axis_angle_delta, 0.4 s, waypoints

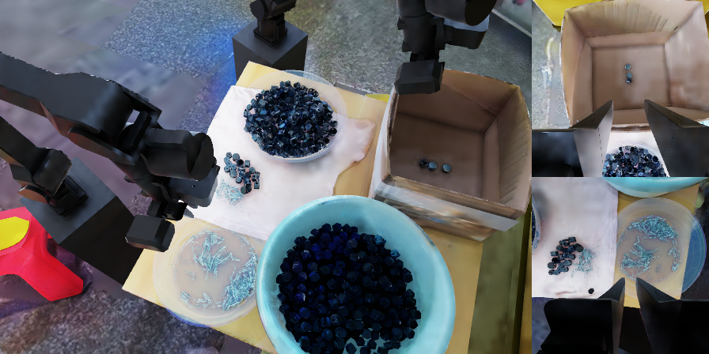R 263 -182 133, 24 12 -96, 45 -89 0, 13. L 425 236 213, 42 15 -90, 39 -92 3, 34. Camera 521 -278 716, -31 34 -89, 74 67 0

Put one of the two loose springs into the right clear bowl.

right position: -3.6 5.1 -6.2; rotation: -0.40 0.60 0.69 18.6; gripper: 1.3
left position: -1.2 0.2 0.3; rotation: 0.66 0.75 -0.09 0.1; gripper: 3.4
